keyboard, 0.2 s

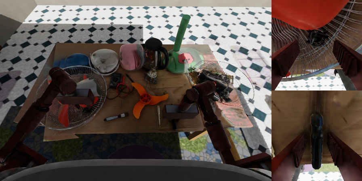R 221 738 255, 0 100 0, 100 0 -1, 33. L -300 679 311, 0 100 -1, 100 0 -1, 54. Base. Head 0 58. Camera 754, 0 85 53, 100 0 0

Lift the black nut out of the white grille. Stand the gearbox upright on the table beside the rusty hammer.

-
